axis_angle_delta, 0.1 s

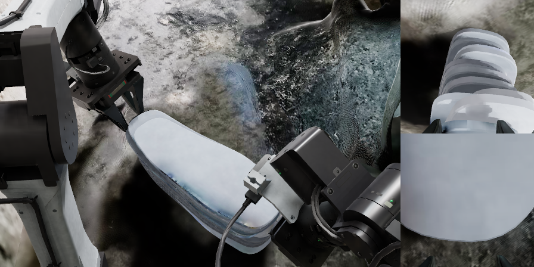R 109 -72 111, 22 29 -93, 79 -61 0, 36. L 288 164 103, -27 -32 -91, 79 -61 -2, 32. Camera -124 5 800, 48 6 -87, 3 -100 -5

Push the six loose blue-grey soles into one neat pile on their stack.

right position: -0.5 -0.9 4.0; rotation: -1.00 0.01 -0.01 0.5; gripper: 5.3
left position: 2.0 2.5 2.3; rotation: 0.76 -0.65 0.08 6.5; gripper: 5.1
